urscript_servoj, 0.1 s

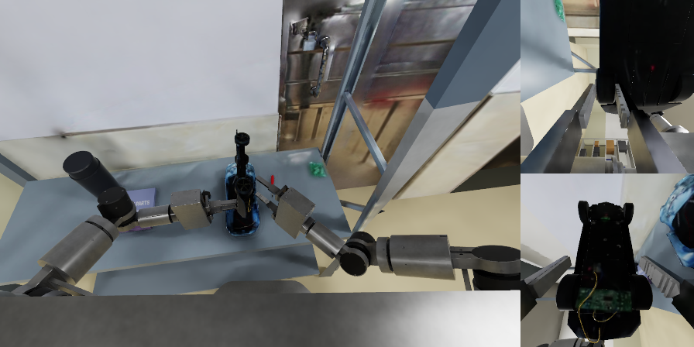R joints 127 -84 -13 59 -95 -46 61, 422 2 242, 67 74 3, -1 5 -100, 78. L joints -98 -94 108 -64 -97 64 18, 396 79 200, 15 -99 0, 3 0 100, 21. Torso joints 10. Base. Camera 83 1 826, 55 0 -83, -1 -100 -1
servoj([2.2179, -1.4703, -0.2200, 1.0309, -1.6651, -0.7965, 1.0652]) # right
rq_move(0) # right
servoj([-1.7064, -1.6490, 1.8781, -1.1113, -1.6890, 1.1130, 0.3156]) # left
rq_move(186) # left
set_torso([0.010])
set_base([0.000, 0.000, 0.0000])

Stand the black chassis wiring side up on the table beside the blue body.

servoj([2.2273, -1.4870, -0.2163, 1.0195, -1.6559, -0.7853, 1.0642]) # right
rq_move(1) # right
servoj([-1.7065, -1.6490, 1.8781, -1.1114, -1.6893, 1.1132, 0.3165]) # left
rq_move(255) # left
